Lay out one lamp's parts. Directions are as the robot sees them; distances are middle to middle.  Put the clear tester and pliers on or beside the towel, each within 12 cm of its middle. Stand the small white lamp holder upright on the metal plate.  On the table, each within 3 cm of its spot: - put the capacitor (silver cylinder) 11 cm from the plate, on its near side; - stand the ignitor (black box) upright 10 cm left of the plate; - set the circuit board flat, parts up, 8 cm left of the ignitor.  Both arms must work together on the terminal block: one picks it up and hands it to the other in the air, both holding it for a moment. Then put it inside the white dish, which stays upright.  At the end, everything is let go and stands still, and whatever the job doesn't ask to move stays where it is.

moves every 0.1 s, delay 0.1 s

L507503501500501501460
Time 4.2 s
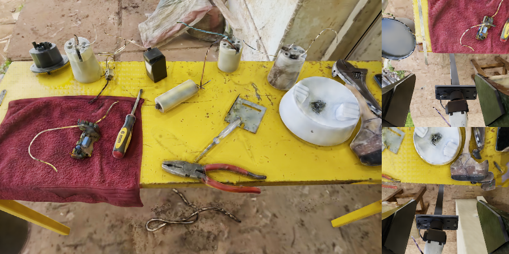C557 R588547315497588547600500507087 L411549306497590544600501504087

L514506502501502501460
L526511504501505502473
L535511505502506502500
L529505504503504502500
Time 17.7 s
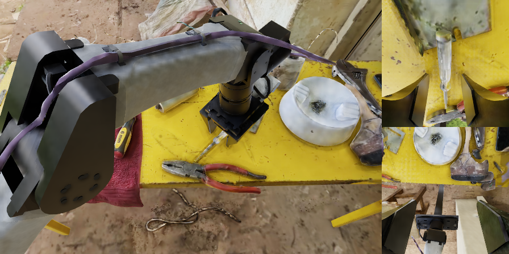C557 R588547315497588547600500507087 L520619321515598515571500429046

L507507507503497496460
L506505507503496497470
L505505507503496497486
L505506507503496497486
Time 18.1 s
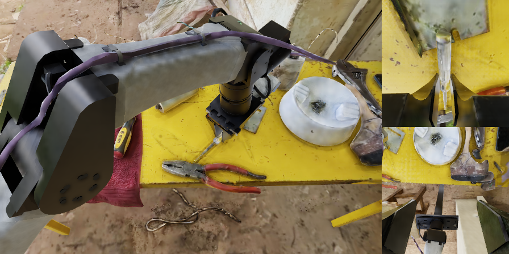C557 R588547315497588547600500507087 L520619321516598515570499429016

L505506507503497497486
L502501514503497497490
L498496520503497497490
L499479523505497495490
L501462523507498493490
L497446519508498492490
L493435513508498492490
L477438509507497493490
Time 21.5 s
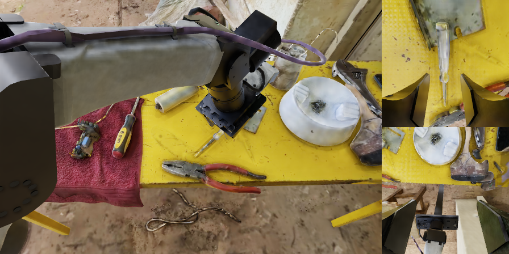C557 R588547315497588547600500507087 L520615323528593525569499428045

L503509510504496498500
L503509510504497498500
L503510510504497498500
L503508510504497498500
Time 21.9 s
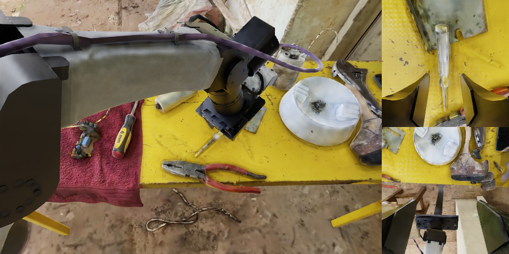C557 R588547315497588547600500507087 L520617323528592526569499428045

L503507510504497498500
L503504510504497497500
L503503510504497497500
L502503509504497498500
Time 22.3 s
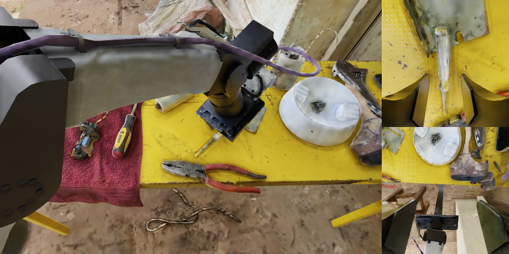C557 R588547315497588547600500507087 L520618323529592526569499428045

L501503508503497498500
L500503508503497499500
L500503508503497499500
L500503508503497499500
L500503508503497499500
L500503508503497499500
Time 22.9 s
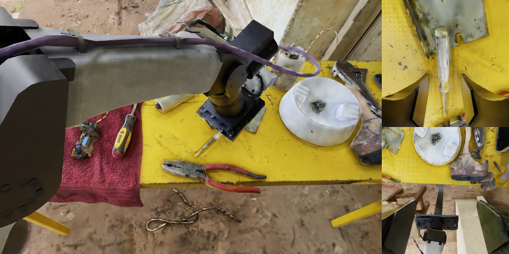C557 R588547315497588547600500507087 L521618323529592527569499428045

L500504507503497499500
L499503506502497499500
L498504503
L497504502
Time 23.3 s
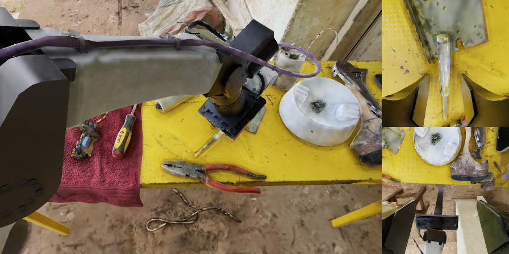C557 R588547315497588547600500507087 L522618325531591529570499429045

L497504500
L496504500
L496504500
L496502500499499501460
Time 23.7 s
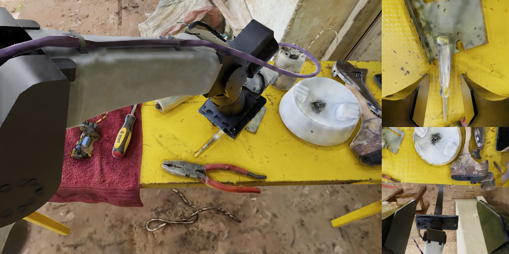C557 R588547315497588547600500507087 L522618325531590530570499429045

L496500499499499501460
L496500499499499501472
L496501499499499502487
L496500499499499502487
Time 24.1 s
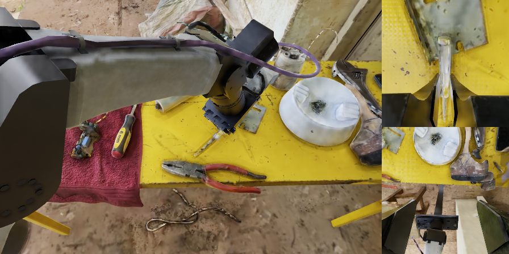C557 R588547315497588547600500507087 L522618325531590530570499429014

L496500499499499502487
L495500499
L495500499
L495500500
L495500500
L495500499
L495500499
L495500499
L495501500
L495500500
L495500499
L496500499
L496500499
L495500499
L495500499
L496500499
L496500499
L496500499
L495500499
L496500499
L496500499
L496500499
L496500499
L496500499
L498486499500499501490
L499471499501499500490
L498456499
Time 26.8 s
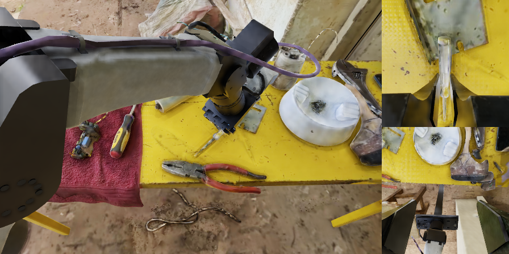C557 R588547315497588547600500507087 L521618325530591529571499429014

L498444501503499498490
L498444503504499497490
L486444501502501497490
L474443499501502497490
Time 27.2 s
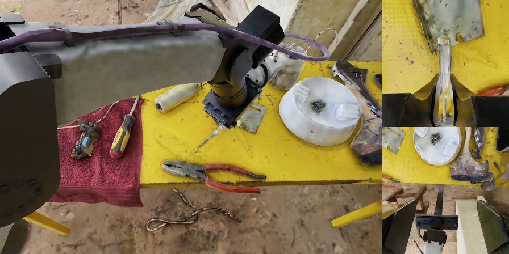C557 R588547315497588547600500507087 L520612324528592528571500429014

L469440498501503496490
R496504505500498501500 L461446504503506495490
R491509511500496501500 L456458504504509494490
R487512515500495502500 L456470502503512495490
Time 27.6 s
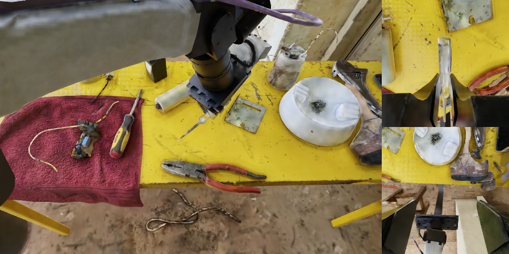C557 R588548315496588546600500507087 L511602325527592528571500430014

R482515522501492502500 L459476503504513494490
R479515527503490502500 L464476505505513493490
R476516529504489502500 L465475505506513492490
R480511524504491502500 L479473507507511491490
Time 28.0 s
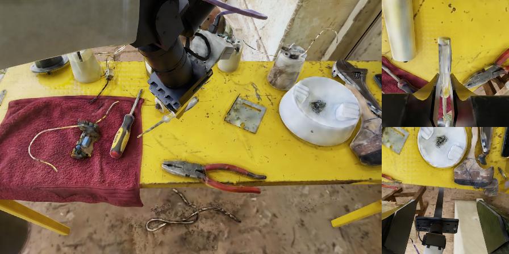C557 R584552319493589545599501513087 L494602324527594523567499425014

R478512527504490503500 L479473508508511491490
R475514531505488503500 L477475507508512491490
R469519535505485503500 L468477506507512492490
R474516530504488503500 L476476507507510492490
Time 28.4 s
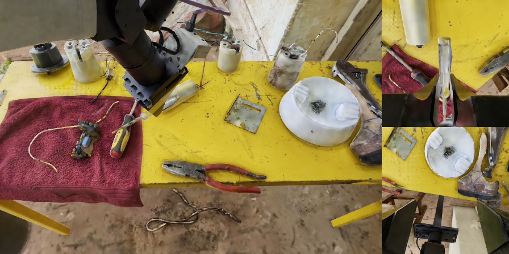C557 R578556325488588546598502522087 L483601325529593521562498422014

R475514530505488503500 L476477506507511493490
R474514531505487503500 L474479501506512493490
R469517534505485503500 L466481498504512494490
R472516529504487503500 L471480499504510494490
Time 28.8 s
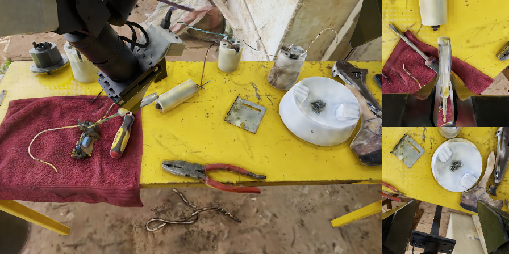C557 R571560332482587547595503532087 L472601327532593521558498418014

R472513531506487503500 L471480497504511495490
R470510533507486503500 L471482494503512495490
R466509538509485503500 L464483492502512495490
R471507532507487503500 L472482493503510495490
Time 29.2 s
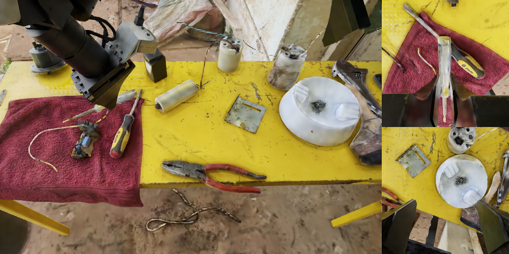C557 R564565340476585546591503542087 L460600328533592520554499416014

R471505533508487503500 L473483495503511495490
R470503535509486504500 L473483497503512494490
R465506539509484504500 L466484501503512494490
R470505531508487504500 L474483501504510495490
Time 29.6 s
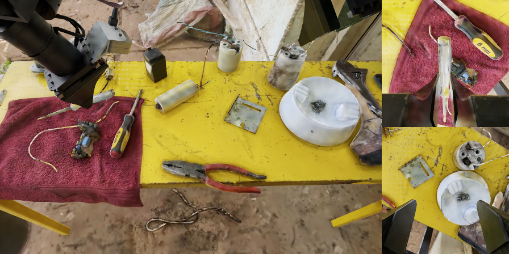C557 R558570348470584545586503551087 L448600329534592517549498413014

R470506530507487504500 L476484502504512495490
R469506531508486504500 L475486501504513495490
R464508537508484504500 L468488502503514494490
R469508530507486503500 L474491501502511495490
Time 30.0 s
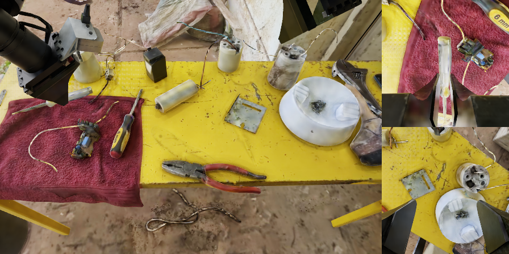C557 R551574355464582544580503560087 L437599330536592517544500410014

R469509530507486504500 L485505500502509495490
R468508531507485504500 L496518498502508494490
R463509537508484504500 L497528498502507494490
R460515535507482504500 L499531501502505494490
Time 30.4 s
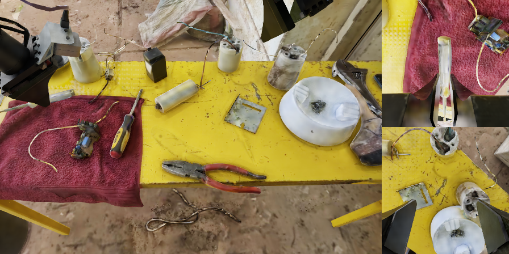C557 R544579363458580543573502568087 L429603329536592514539499408014

R462518528505482504500 L500524506504503495490
R467515523504483504500 L503514509506503495490
R474509518503486503500 L505506509507503495490
R479509512502489502500 L505504508506503496490
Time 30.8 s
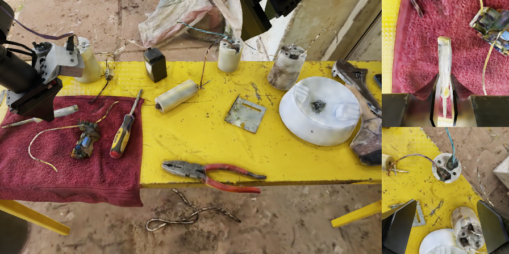C557 R535585373452578540563500577087 L427612328537592512538497407014

R483511505499492502500 L505503507505502496490
R485515501497493501500 L505503506504502496490
R486515501497494501500 L505503505503502496490
R487515501497495501500 L505502503503502496490
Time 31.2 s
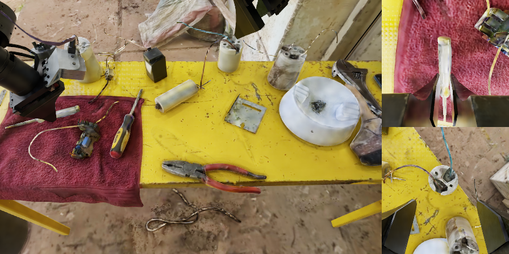C557 R533587376450577539560499580087 L427614329537592514537499407014

R488511499497495501500 L505501503503502496490
R489510498497496501500 L505499502503502496490
R491511498497496501500 L505498503503502496490
R492514497497496501500 L504499503503502497490
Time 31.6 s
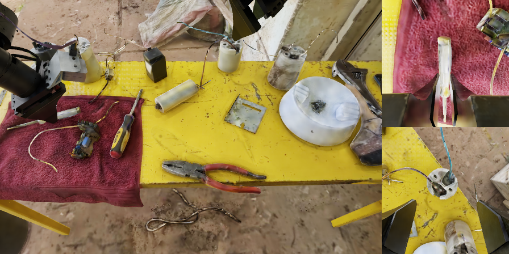C557 R532589377450578538559499581087 L427615329537592514537499407014

R492514497497497501500 L504499502502502497490
R492512497497497501500 L504499502502502497490
R492512497497497501500 L504498502502502497490
R492512497497497501500 L504498502502502497490
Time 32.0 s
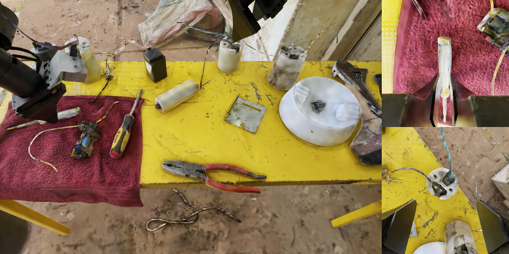C557 R532590377450578537559499581087 L427616329537592514537499407014

R492511497497497501500 L504497502502502497490
R492511497497497501500 L504497502502502497490
R492509497498497501500 L504497502502502497490
R493504497499497501500 L504497502502502497490
R493502497499497501500 L504497502502502497490
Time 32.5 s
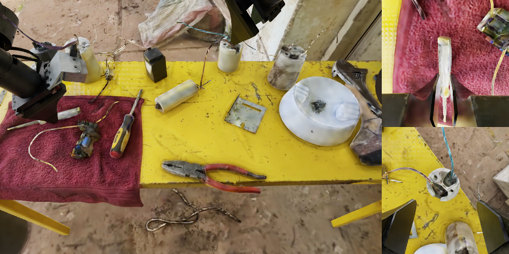C557 R532592377450579536559500581087 L427616329537592514537499407014

R494502498499497501500 L504497502502501497490
R494502498499497501500 L504497502502501497490
R494502498499497501500 L504497502502501497490
R494502497499497501500 L503498502502501497490
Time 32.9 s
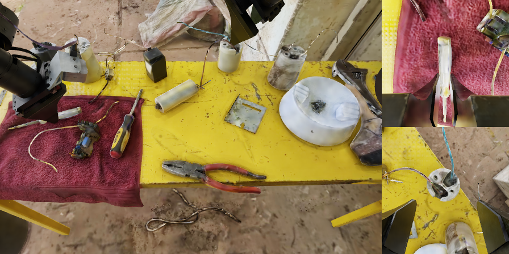C557 R531592377450579536558500581087 L427616329538592514537499407014

R494502497499497502500 L503498501
R494502497 L502498501
R495502498 L502498501
R496502498 L501498501
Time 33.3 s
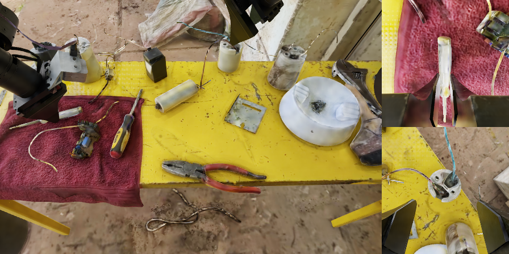C557 R531592377449579535558501582087 L428616330538591514536500407014

R496502498 L501498501
R496502498 L501498501
R496502498 L501498501
R496502498 L501498501
R496502498 L501498500
R497502499
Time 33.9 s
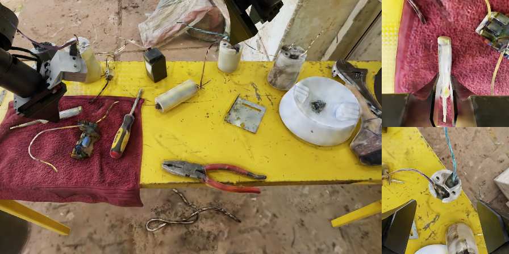C557 R531592377449578535557501582087 L428616330539591515536500407014

R498503499
R499503499
R500502500 L500498500
R500502500 L500498500
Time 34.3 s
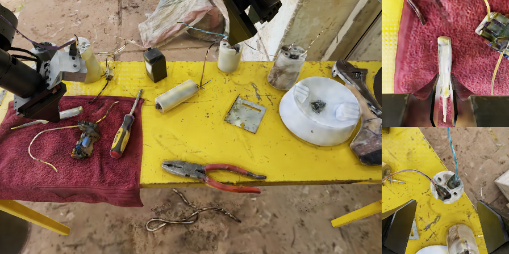C557 R530592377448578534556502583087 L428616330540591515536499407014

R500503500 L500498501
R500503500 L500497501
R500503500 L500497501
R498513502 L500497501501500501526
R495522504499501500500 L500497501501500501526
R493532507500502499500 L500497501501500501523
R491537510502503499500 L500497501
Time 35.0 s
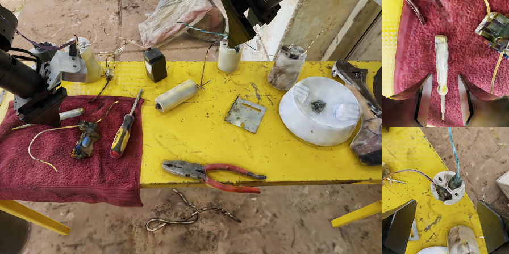C557 R529595376448579533556503583087 L428616330540590515536499407039

R492535512504503500500 L500485498
R494530514506504500500 L501472495500500501500
R498523516507504501500 L503458492
R500518516506505501500 L505446489
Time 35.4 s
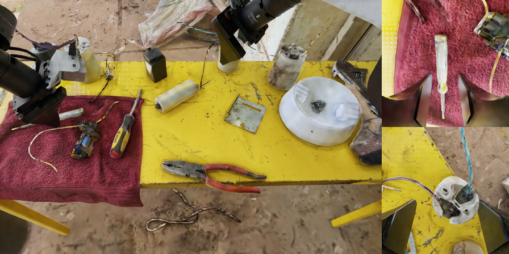C557 R526607376448579531555503584087 L428614329540590515536499407039

R501511514506505501500 L505451490
R501508513505504500500 L507464484499492500527
R502509510504504500500 L509477479498485498527
R502505509503504500500 L511483476498478497517
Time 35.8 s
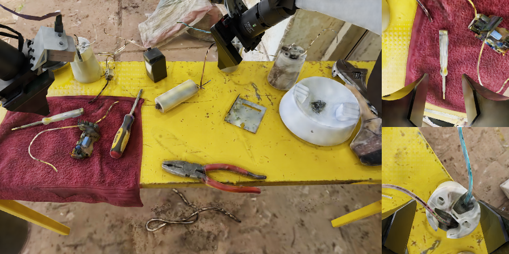C557 R526611377447578534555501584087 L428601328540590520538503408057

R503505507502504499500 L513484479500475497500
R503503506502504499460 L514484484503472497500
R503503506502504499460 L513484487504470498500
R503503506502504499460 L512485487505469498500
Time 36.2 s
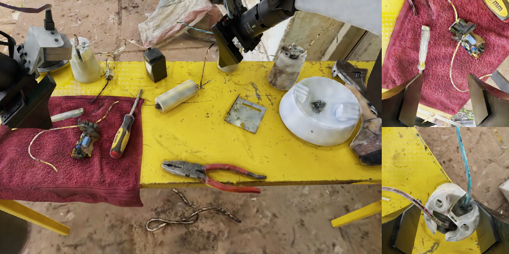C557 R526611378447577534555501584072 L432598320539589525555499416066

R503504505501504499460 L511485489505468499500
R503504505501504499460 L510486489505468499500
R503504504501504499460 L509485490506467498500
R503504504501503499490 L508485491506466498500
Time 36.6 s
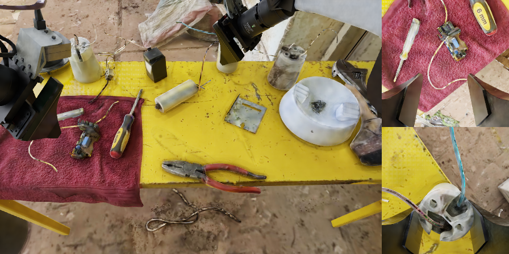C557 R526611379447577535556500583057 L438594312533587538576499435066

R503504504501503499490 L507484492506466498500
R504493503500503499490 L506485496506469499500
R504483502500503499490 L504487498506471499500
R505471494 L500490502505476500500
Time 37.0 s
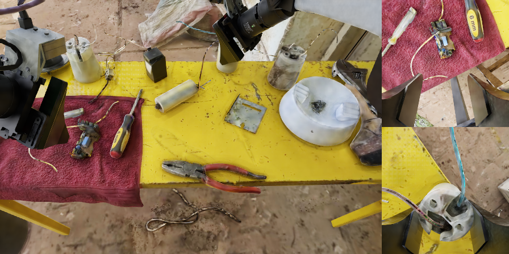C557 R526611379447577535556500583057 L442591306525585547590497456066

R507459487 L498491505505481501500
R507453485 L496492507505485501500
R507452472503500501490 L496492508505490502500
R506450464507497503490 L496492508505492502500
